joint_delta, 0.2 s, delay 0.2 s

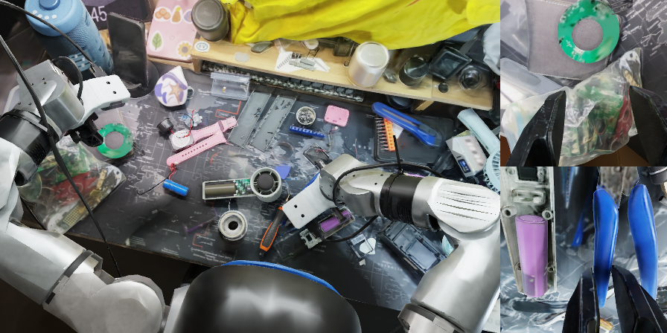R joints -91 -39 114 -7 15 21 43, 246 -80 26, 1 0 -100, 67 74 0, 12. L joints -99 89 -109 9 -36 50 -60, 246 355 121, -1 9 -100, -67 -74 -6, 44. Camera 86 26 737, 26 6 -96, 23 -97 0

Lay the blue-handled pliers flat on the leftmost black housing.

R456461488433522517527488 L500500500500500500500501
